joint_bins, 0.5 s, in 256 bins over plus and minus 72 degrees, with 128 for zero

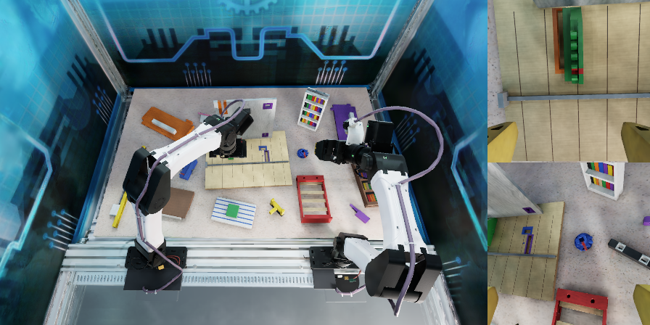R joints -8 62 54 -42 -25 0, 301 -271 212, 64 35 -69, 16 -93 -33, 93. L joints -39 111 91 -57 -13 -39, 347 68 113, 31 4 -95, 2 -100 -4, 73. Camera -152 -7 942, 48 2 -88, 0 -100 -2

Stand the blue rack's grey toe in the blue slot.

111 118 145 87 130 84 255 156 128 122 101 143 186 203
